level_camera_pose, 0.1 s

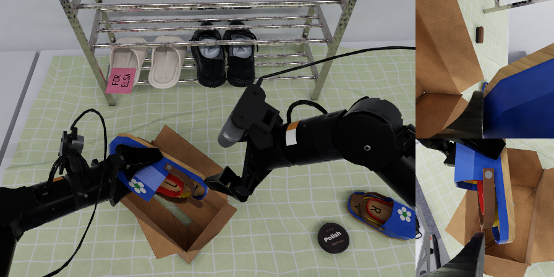R 28 441 248, -65 73 22, 42 10 90, 95. L -110 491 255, 75 40 53, 44 -89 5, 86. Camera 777, 0 84 54, 100 0 0
R507610312435573522542510590095 L473623314575540553544411505086

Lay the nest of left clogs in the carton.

R507610312435573522542510590096 L480621315579538548547412493046
